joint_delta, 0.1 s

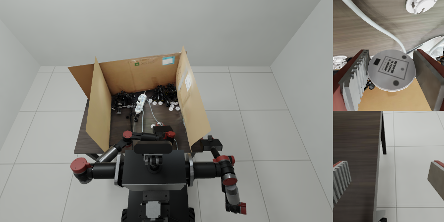R joints 66 -70 -71 -136 28 65 2, 310 -386 70, 77 4 -63, 2 -100 -3, 70. L joints 20 125 12 -57 155 -102 -95, 424 -13 69, 79 24 -57, -14 97 21, 37. Camera -166 -39 1324, 49 -2 -87, -1 -100 2

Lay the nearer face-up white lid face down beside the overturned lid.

L518503481506505462427496
